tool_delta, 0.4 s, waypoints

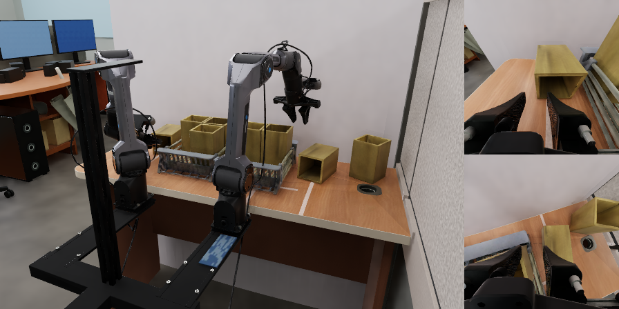R 234 327 1182, 29 92 27, 77 -6 -64, 38. L -321 456 1295, 23 48 84, 96 0 -26, 38. Camera 515, 0 36 93, 100 0 0

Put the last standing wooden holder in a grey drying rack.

R574636550499507514499 L500500500500500500499
